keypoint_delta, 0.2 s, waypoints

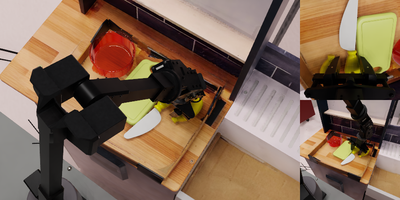R 34 820 308, -17 97 17, -68 -24 69, 38. Camera 839, 0 93 36, 100 0 0

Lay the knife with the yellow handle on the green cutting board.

R498505503508501497500501501
